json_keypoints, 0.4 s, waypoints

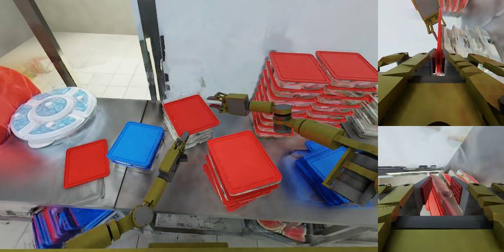R 766 -121 188, 58 70 -41, -26 -31 -91, 36. L 542 9 192, 92 -39 1, 0 -1 -100, 8. Base. Head 0 49. Camera 64 0 810, 65 -1 -76, -1 -100 0
{"right": {"points": [695.8, -206.0, 237.2, 772.9, -112.8, 213.9, 758.4, -130.2, 163.0]}, "left": {"points": [431.6, 55.7, 191.2, 542.3, 9.1, 177.9, 542.2, 9.3, 205.9]}, "base": [0.0, 0.0, 0.000], "head": [-0.001, 0.859]}

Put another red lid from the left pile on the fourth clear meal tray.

{"right": {"points": [697.5, -206.2, 238.0, 773.5, -112.2, 214.5, 759.0, -129.9, 163.4]}, "left": {"points": [421.7, 52.0, 186.3, 532.0, 5.0, 163.0, 532.4, 5.5, 208.8]}, "head": [0.000, 0.858]}
